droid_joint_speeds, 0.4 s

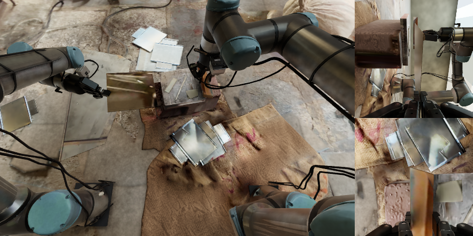R joints 105 -83 98 -105 -90 6, 478 -103 227, -1 0 -100, -16 99 0, 34. L joints 95 -63 101 -39 -158 269, 413 289 218, -30 -95 0, 0 0 100, 5. Camera 80 2 776, 38 1 -93, 1 -100 -1

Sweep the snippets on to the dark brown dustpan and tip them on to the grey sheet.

[0.00, -0.02, 0.07, -0.08, -0.01, -0.02, 1.00, -0.03, 0.05, 0.01, -0.07, -0.03, 0.00, 1.00]
